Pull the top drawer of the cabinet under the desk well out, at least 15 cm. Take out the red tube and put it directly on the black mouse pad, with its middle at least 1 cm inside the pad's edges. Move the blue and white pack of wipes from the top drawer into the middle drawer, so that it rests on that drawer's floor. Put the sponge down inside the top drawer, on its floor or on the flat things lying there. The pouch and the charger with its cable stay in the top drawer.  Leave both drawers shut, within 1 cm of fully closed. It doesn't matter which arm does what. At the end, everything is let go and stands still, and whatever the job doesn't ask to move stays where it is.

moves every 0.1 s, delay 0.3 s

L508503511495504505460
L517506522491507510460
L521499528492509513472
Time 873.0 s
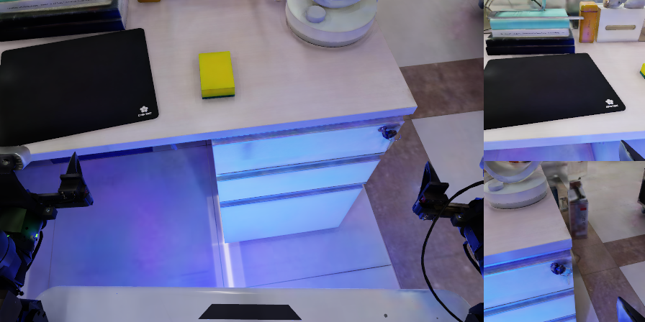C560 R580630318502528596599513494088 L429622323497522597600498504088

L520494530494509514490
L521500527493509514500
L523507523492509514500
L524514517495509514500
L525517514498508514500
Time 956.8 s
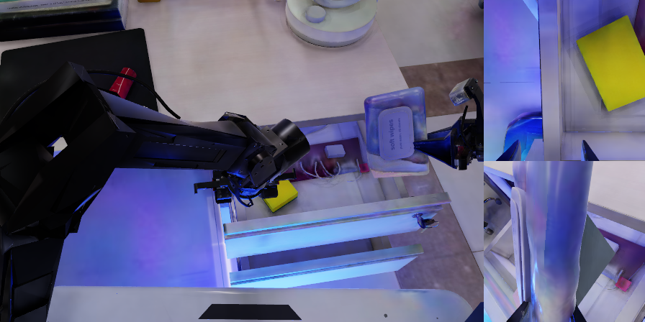C560 R577643338422554532559544568023 L503663327496596528599500512038

L504493477499500500500
L507493471499500499500
L510492462
L506495474498500499500
L504507479498499500474
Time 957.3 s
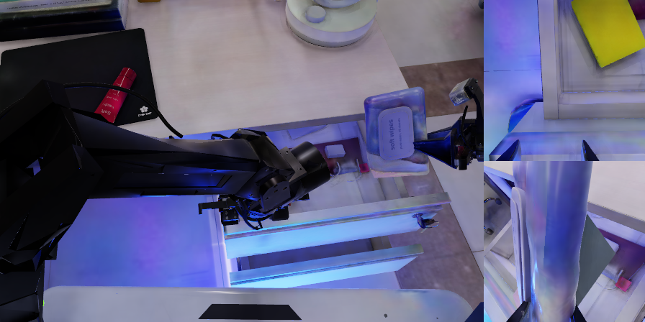C560 R577643338422554532559544568023 L507657312496596526600502509038

L505518477498499500474
L507521475499500499485
L505526489501500499500
L503532503503500499500
L500528508503500500500
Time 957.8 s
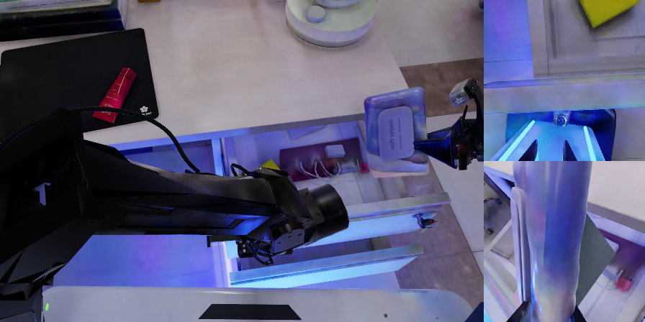C560 R577643338422554532559544568023 L510661300496597525600502507013

L498517518507501500500
L498509528511502500500
L495507537514502501500
L494504540515502501500
L493501541516501501500
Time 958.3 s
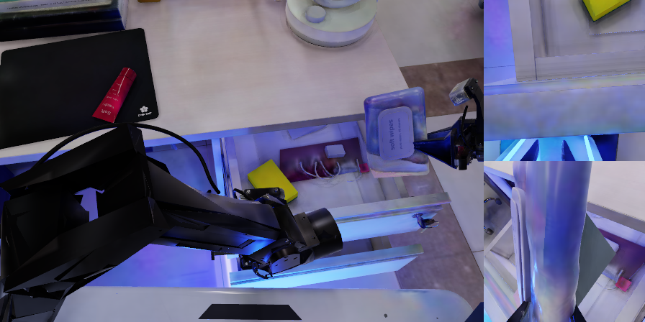C560 R577643338422554532559544568023 L510671303497595531600501506013

L491497550520500501500
L491496553521500502500
L491496552521499502500
L491495552521499501500
L491494551521499501500
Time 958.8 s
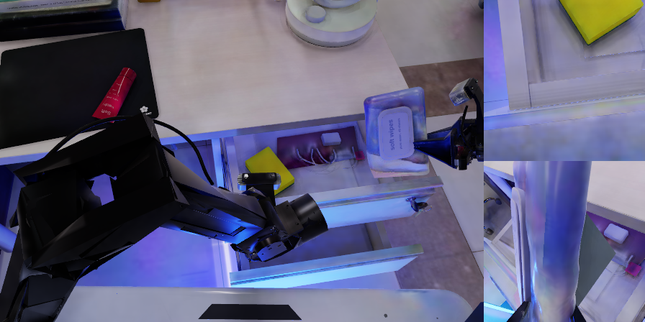C560 R577643338422554532559544568023 L509675318500588548600500500013

L492493547519499501500
L492492546520499500500
L492491546520499500500
L493490545519498500500
L493490540515498499500
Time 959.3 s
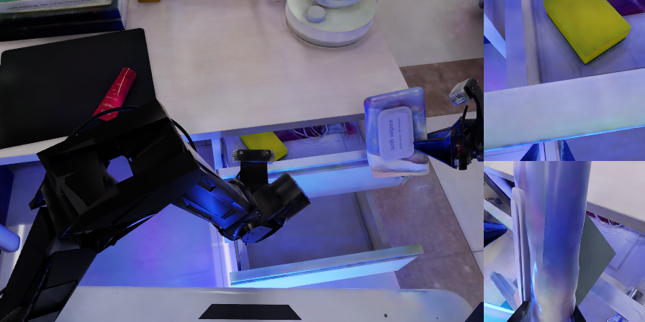C560 R577643338422554532559544568023 L506676337500574568600502498013

L494490533512498499500
L495490528510498499500
L496490522508497499500
L496490519507497499500
L497490518507497499500
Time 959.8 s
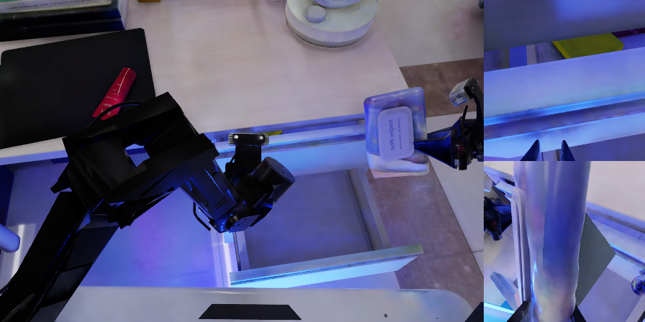C560 R577643338422554532559544568023 L504677350501562578600503497013

L497490518507497498500
L497490517506497498500
L497490517506497498500
L497491516506498498500
L497491515505498497500
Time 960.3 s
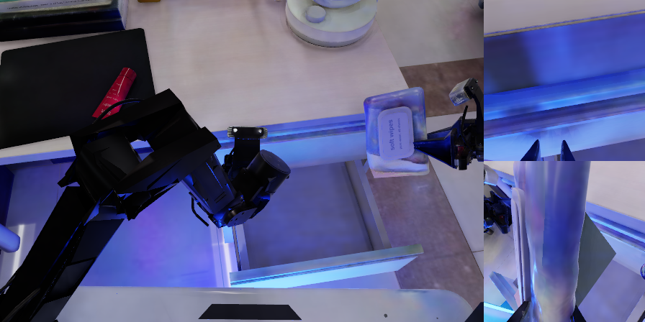C560 R577643338422554532559544568023 L503677355500558581600504497013

L498491512504498497500
L498491510504497498500
L498491510504497498500
L498491509504497498500
L498491509504497497500
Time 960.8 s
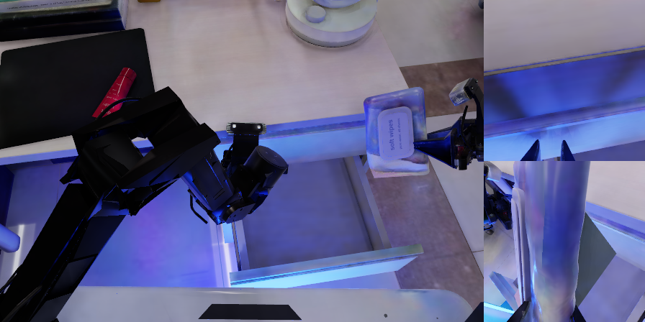C560 R577643338422554532559544568023 L503676358500556583600504497013

L498491509504497497500
L499491509504497497500
L499491510504497497500
L492490496500499501500
L486489482497501504500
L484490470494503507500
L491495477495503506500
L491497476494504506500
L487498471491505508500
L489499472491506508500
R489511498500499499490 L494502480492507506500
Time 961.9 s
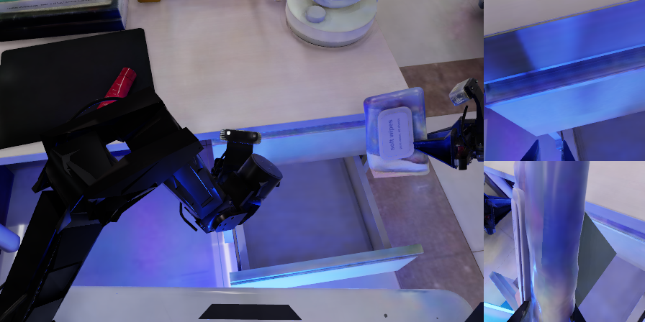C560 R577643338422554532559544568023 L497674348498562579599512493013

R479521495499498498490 L497503487492508505500
R472526494498498498490 L498503489491509505500
R483519498 L499502493493507504500
R484520500500500497490 L498503492493507504500
R480524498499499497490 L498503491493508505500
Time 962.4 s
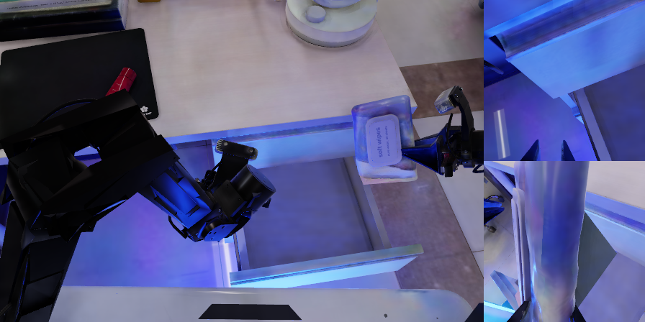C560 R570649336421555529557545569023 L492674338498572570595523479013

R475529496498498496490 L497503490492509505500
R484521499499499496490 L498503492494506504500
R485521500500500496490 L498503492493507504500
R482525499500500497490 L498504491492508504500
R477531497499499496490 L498504490491509505500
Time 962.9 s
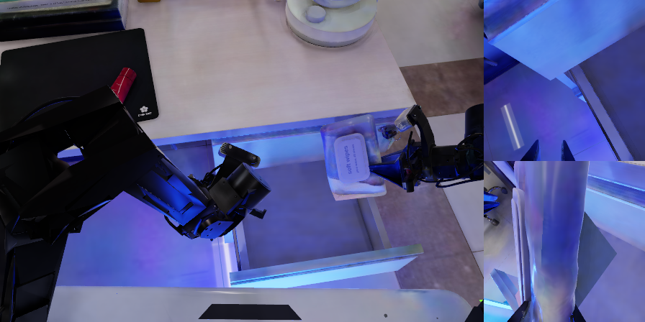C560 R559658334422557524555547569023 L490676333498578562590528467013

R485522501501500496490 L498503492493506504500
R488522503502500496490 L499503492493507504500
R487528503501500497490 L499503491493508504500
R483535500500500496490 L498504490492509505500
R489524501501501497490 L499502492494507503500
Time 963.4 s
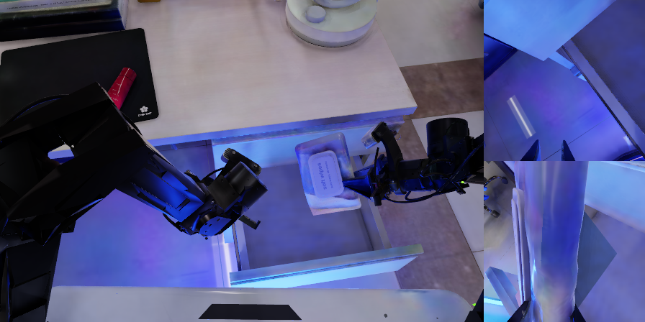C560 R551669332422559522555547570022 L489677329498585553583531454013

R492524504502501497490 L500502492493507503500
R491530505502501497490 L500503491492507504500
R489537503501500496490 L499505490491508505500
R493526504502500497490 L499504492493506504500
R494525506502501497490 L499505491493507504500
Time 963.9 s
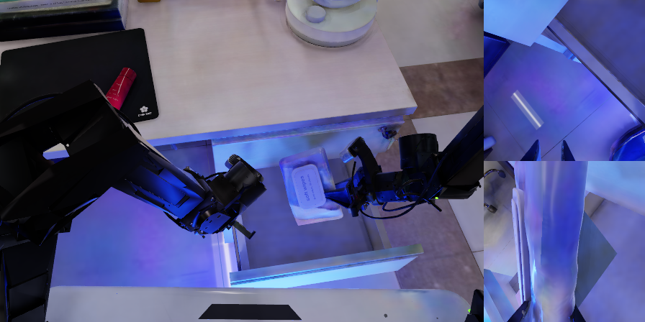C560 R544683331423561519555548569022 L487679325497590544575532441013

R492531505502501497490 L499506489492508505500
R490537502501500496490 L499507488490509506500
R494526502501501497490 L500506490492507504500
R495525505502501497490 L500507488492508502500
R493531505502501497490 L501509485492510502500
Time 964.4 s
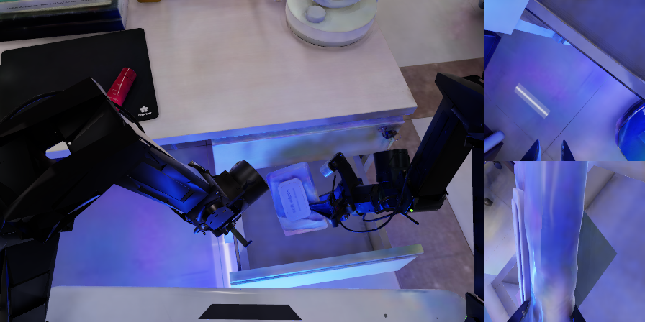C560 R539696331423562516554549569022 L486680321494593536566531431013

R492537502502500497490 L502511483491512502500
R495534502502501497490 L503514478489515502500
R498530504502501497490 L505516475487517501500
R499528506503502498490 L507517473486519501500
R500528505503502498490 L509517473486519501500
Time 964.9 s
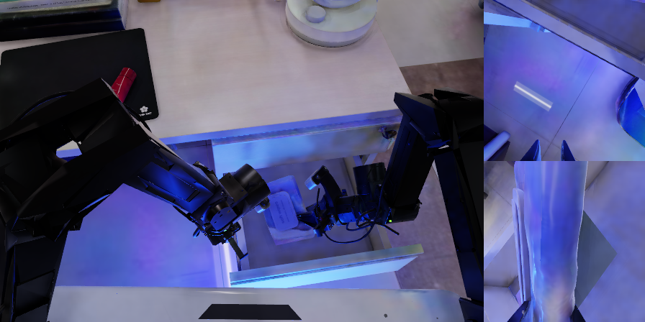C560 R534712330424564514554549569022 L486684315494597525551524418013

R500529503503501498490 L511517473486519501500
R500528504503501498490 L511516472486519501500
R501520504503501497525 L513516469487515500500
R502513503503501497525 L515515467488510499500
R505512502502502495520 L514512471490506499500
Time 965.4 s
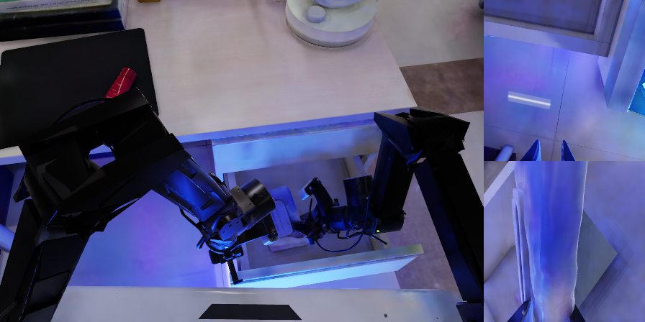C560 R533726331423563514553549569022 L489691304496600507524508403013

R505509501501502495500 L512508476492503499500
R505508502502502496500 L511506479493500499500
R506509500501502495500 L509505480493499499500
R506508500501502495500 L507505482494499500500
R506507501501502495500 L506504485495499500500
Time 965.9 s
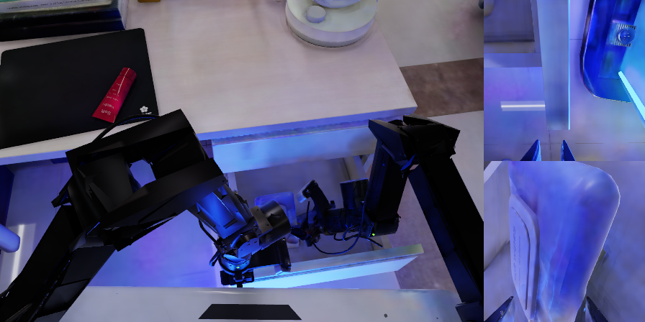C560 R532728332423562515552549570046 L495695294496600496513497401013

R506508501501502495500 L505503487496499499500
R506508500501502495500 L504502489496499499500
R506508500501502495500 L504503489496499499500
R506508500501502495500 L504503489496499500500
R506508500501502495500 L504502489496499500500
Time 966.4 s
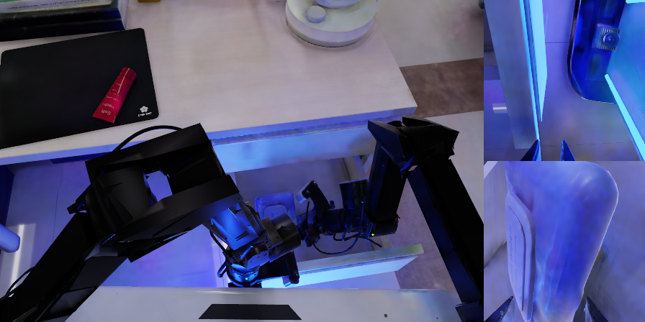C560 R532729332423562515552549570046 L498697288497600492513492401013

R506507500501502496500 L503501491496499499500
R506507501501503496500 L500501493496499500500
R506506501501502496500 L499501495497499500500
R505505501501502495500 L499500496
R504504501501502496500 L499500496
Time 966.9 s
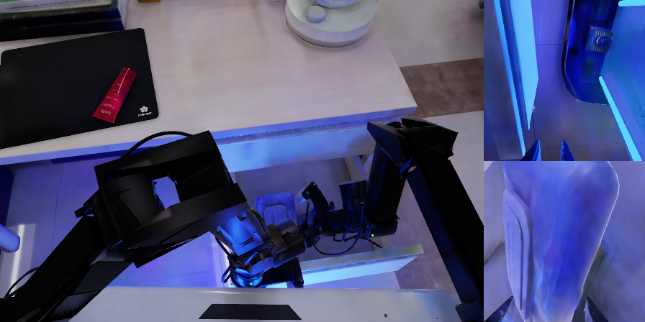C560 R532730332423562514552549570046 L500698286497599490513490401013

R503502501 L499500496
R501501502 L499500497
L499500498
hold
hold
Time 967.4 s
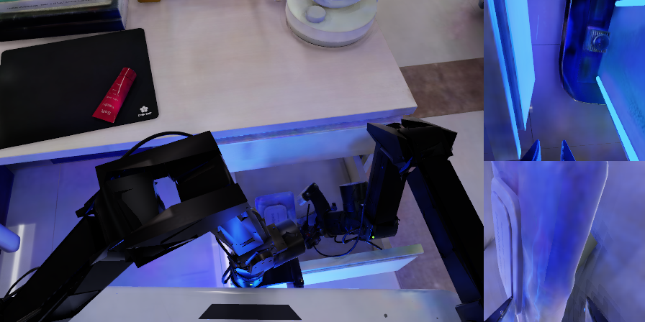C560 R534731332425564516555546569046 L500698285497599488514488402013

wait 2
R510496499 L501508500
R520491499 L502516500
R526482501 L504520501
R525475503 L506519502
R520469502 L506517502
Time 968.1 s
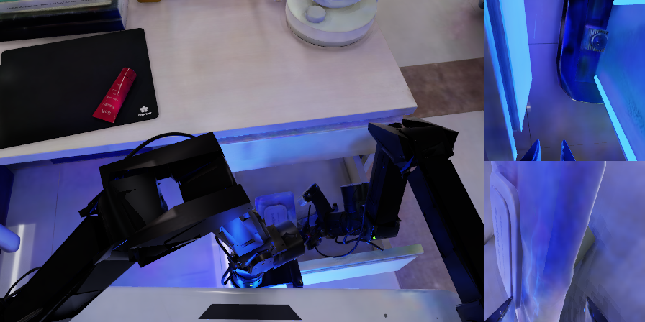C560 R537730331427566517557546568046 L499701285496599487514488402013

R516465501 L505515501
R513463502 L505513501
R513463503 L505512505502500499500
R514464502 L503511509504500499500
R514464501 L502510512505500500500
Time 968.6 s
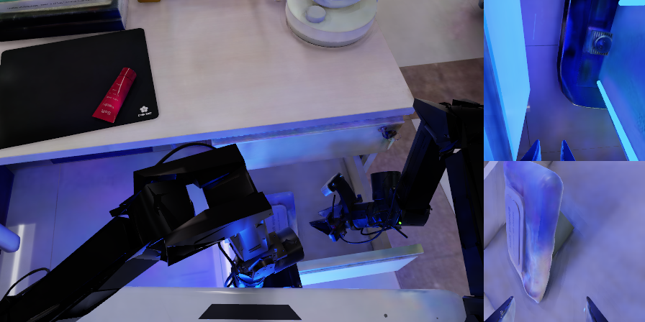C560 R548716333427566517557545569046 L501709285496599487515488402013

R513464500500500502500 L500508519508500501500
R513463500501501502500 L497506529512500502500
R512463501502501501500 L495505536515500502500
R512462501504503501500 L495504540517500502500
R513462501507505500500 L495503541518500502500
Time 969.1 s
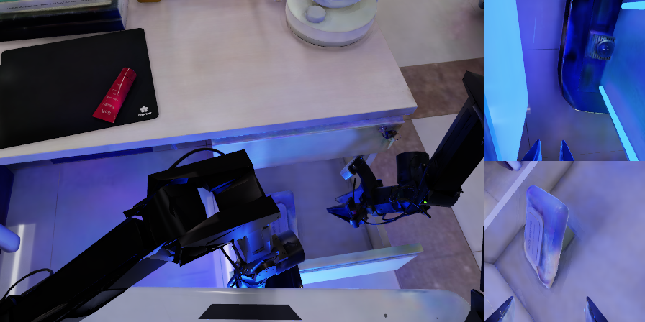C560 R555700334427566519558545568046 L502713287497599489514489402011

R513463501508506500500 L495502540518500502500
R513462503508507499500 L495501541519501502500
R514462504508507499500 L495500543520501503500
R514463503508507499500 L495499544520501503500
R515464503507507498500 L495498544520501502500
